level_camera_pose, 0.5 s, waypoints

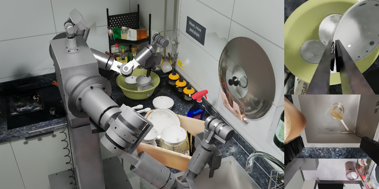R 312 1161 1057, 5 100 3, 37 1 -93, 96. L 44 1176 1971, -18 98 -6, -75 -18 -64, 3. Camera 1352, 0 56 83, 100 0 0
R578790514505600503537501407096 L511794743482598494425482436003

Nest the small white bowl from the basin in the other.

L540769721494600493422491438000
